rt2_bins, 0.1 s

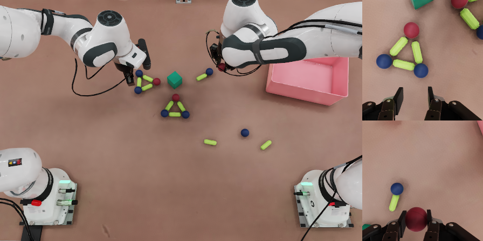R 474 -153 145, 0 2 -100, -63 -78 -1, 35. L 436 229 108, 0 0 -100, -96 -27 0, 42. Camera -107 9 1032, 36 1 -93, 1 -100 0

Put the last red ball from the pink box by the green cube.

0 128 137 126 128 128 122 255 128 128 128 128 128 128 135
